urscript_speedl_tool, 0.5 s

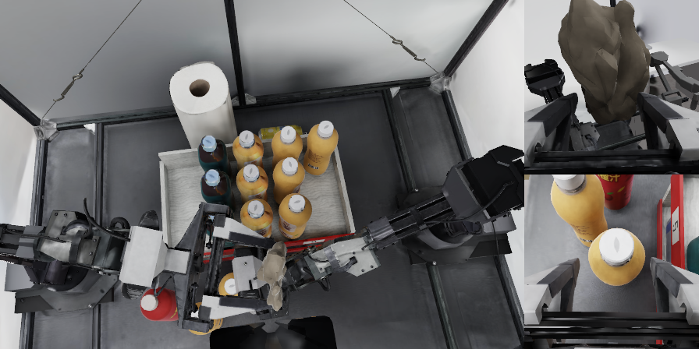R -60 864 67, -66 74 -12, -17 0 99, 69. L 6 504 52, 99 0 -14, -14 9 -99, 57. Camera 1062, -2 94 34, 100 2 0

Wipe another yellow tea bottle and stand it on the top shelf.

speedl(in_tool([-0.022, 0.001, 0.060, 0.00, 0.00, -0.01]), a=5) # right
rq_move(0) # right
speedl(in_tool([0.000, 0.000, 0.000, 0.00, 0.00, 0.00]), a=5) # left
rq_move(194) # left
